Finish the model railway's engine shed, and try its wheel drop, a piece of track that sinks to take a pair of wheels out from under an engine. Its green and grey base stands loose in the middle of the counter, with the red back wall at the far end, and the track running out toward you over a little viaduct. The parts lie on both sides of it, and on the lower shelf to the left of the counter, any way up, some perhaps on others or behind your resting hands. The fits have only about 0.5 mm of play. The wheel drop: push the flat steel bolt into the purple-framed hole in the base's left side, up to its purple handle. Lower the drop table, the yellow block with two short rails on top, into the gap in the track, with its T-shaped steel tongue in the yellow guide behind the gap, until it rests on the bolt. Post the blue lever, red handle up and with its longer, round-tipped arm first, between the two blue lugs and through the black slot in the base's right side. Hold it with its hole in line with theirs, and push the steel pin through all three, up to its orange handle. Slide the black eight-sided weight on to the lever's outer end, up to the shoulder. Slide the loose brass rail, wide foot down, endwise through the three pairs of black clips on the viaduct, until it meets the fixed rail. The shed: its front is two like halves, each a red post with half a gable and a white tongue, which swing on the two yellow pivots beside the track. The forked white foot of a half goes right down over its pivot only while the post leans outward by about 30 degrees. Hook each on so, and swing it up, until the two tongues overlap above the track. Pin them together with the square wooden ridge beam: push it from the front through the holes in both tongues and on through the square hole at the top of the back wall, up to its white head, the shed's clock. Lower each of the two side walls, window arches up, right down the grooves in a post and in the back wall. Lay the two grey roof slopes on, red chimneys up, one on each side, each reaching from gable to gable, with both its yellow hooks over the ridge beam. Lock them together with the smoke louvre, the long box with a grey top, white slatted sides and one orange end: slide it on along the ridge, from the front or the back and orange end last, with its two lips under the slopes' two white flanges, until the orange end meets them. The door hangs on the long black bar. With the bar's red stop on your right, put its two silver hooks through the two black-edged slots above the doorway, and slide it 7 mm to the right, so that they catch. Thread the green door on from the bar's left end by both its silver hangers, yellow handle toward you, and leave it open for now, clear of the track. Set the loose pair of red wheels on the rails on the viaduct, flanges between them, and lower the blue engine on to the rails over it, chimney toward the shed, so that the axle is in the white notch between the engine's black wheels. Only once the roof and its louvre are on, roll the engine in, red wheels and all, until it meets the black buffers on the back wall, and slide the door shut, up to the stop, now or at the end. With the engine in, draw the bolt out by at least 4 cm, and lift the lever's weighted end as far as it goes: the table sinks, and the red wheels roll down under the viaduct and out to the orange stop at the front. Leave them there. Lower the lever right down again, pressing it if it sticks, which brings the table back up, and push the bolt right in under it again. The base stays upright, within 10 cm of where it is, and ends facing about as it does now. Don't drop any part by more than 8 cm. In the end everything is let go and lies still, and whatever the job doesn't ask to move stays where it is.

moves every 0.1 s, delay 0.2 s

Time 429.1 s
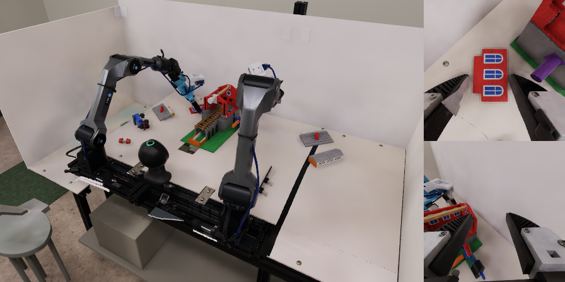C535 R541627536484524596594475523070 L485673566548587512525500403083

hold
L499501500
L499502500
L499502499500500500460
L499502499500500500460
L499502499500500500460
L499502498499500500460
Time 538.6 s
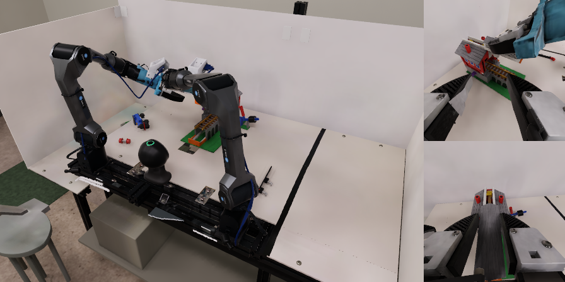C535 R500628519548549573584499446043 L472633522589545502502500400069

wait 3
R498500497
R497500495
R496500494
R496500492
R495500489
R497500490
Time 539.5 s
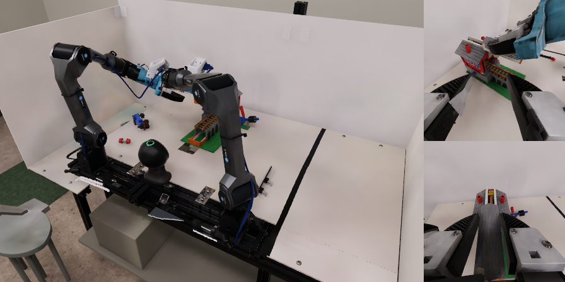C535 R500628519547549573584499447043 L472633522589545502502500400069

R499499492
R501498494
R502498495
R502498495
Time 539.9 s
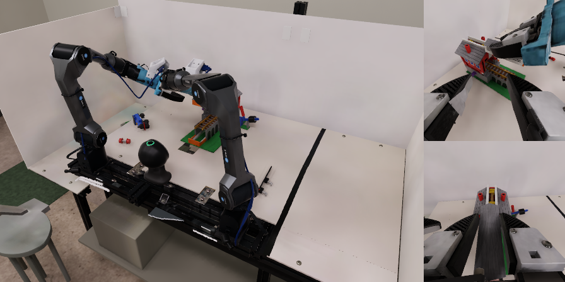C535 R498628518546550573585498447043 L472633522589545502502500400069

R502498495
R501498496
R501498498
R500499499
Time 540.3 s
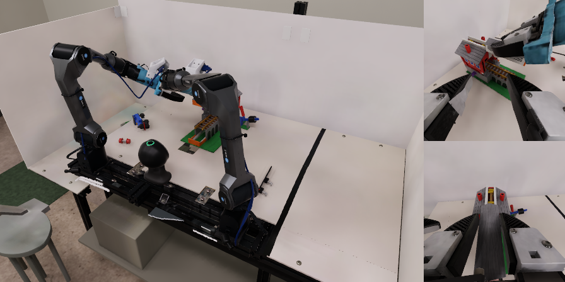C535 R498628517547549573585499447043 L472633522589545502502500400069

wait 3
R501501502
R503501503
R504501504
R503501505
R503501506
R503501508
R502500508
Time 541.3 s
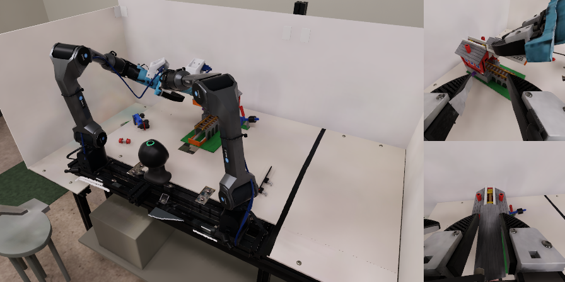C535 R499627517548549573584499446043 L472633522589545502502500400069

R501500509
R501501509
R501502509
R501502509
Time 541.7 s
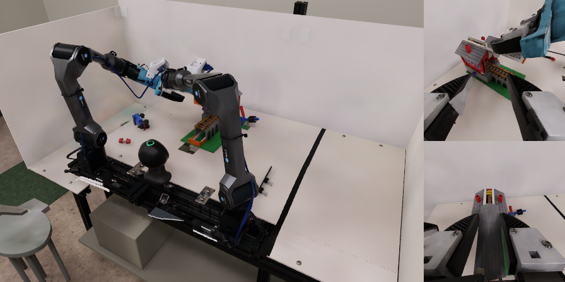C535 R500627518548549573584499445043 L472633522589545502502500400069

R501501509
R500501508
R500501507
R499502506
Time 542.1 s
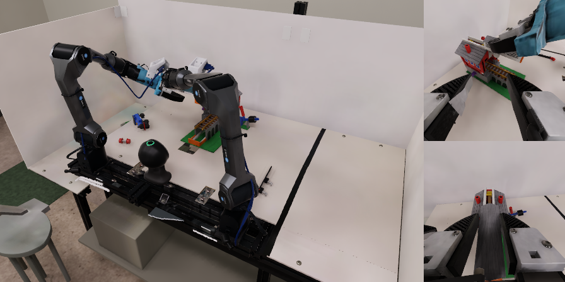C535 R501627519548549573584499445043 L472633522589545502502500400069

R499502506
R499502505
R499502505
R499501504
R499501503
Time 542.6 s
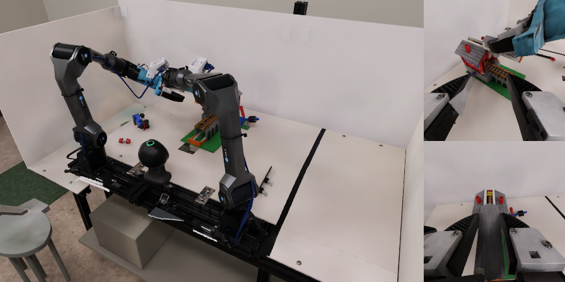C535 R501627519548549573584499446043 L472633522589545502502500400069

hold
hold
hold
hold
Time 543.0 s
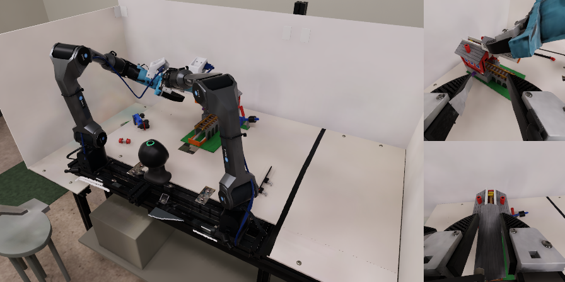C535 R500628520547549573584499446043 L472633522589545502502500400069

R501500501499500500490
R503500503
R504500505
R504500506
R504500506
R504499507
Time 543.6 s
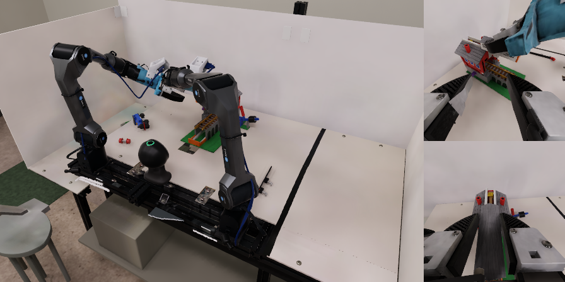C535 R501628521547550573584499446043 L472633522589545502502500400069

R503499505
R503499506
R503499506
R502499506
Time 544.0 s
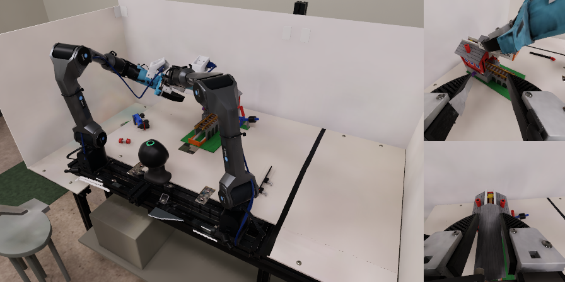C535 R503628523547550573584498446043 L472633522589545502502500400069

R501500503
hold
hold
hold
